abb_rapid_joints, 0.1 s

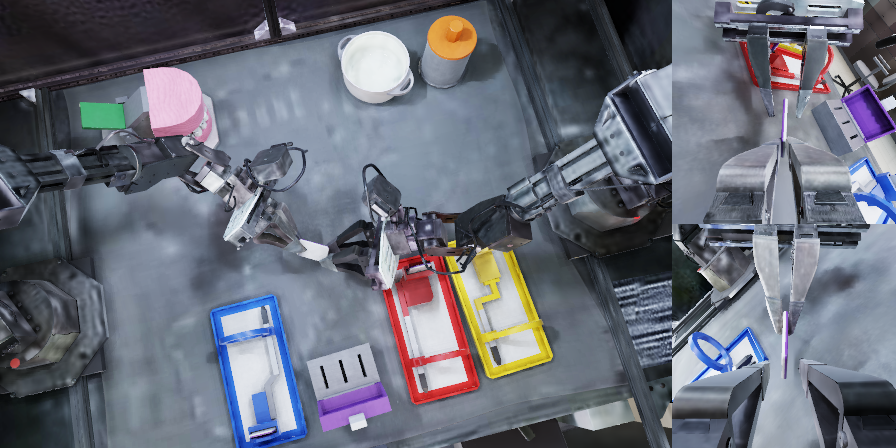R joints 7 15 47 25 -43 26, -2 0 69, 16 91 -38, 73 -37 -57, 21. L joints 29 21 32 -85 61 96, 21 41 71, -66 -62 -43, -72 34 60, 1. Camera -159 20 887, 24 -5 -97, -23 -97 -1
T_ROB_R: MoveAbsJ [7.1,15.1,47.4,24.9,-42.9,26.4], vmax, fine, tool0;
T_ROB_R: g_MoveTo 20.8;
T_ROB_L: MoveAbsJ [29.4,20.9,32.4,-84.8,60.6,96.2], vmax, fine, tool0;
T_ROB_L: g_MoveTo 0.6;

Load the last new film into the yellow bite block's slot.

T_ROB_R: MoveAbsJ [7.3,15.3,47.4,24.9,-42.9,26.3], vmax, fine, tool0;
T_ROB_R: g_MoveTo 18.4;
T_ROB_L: g_MoveTo 0.0;
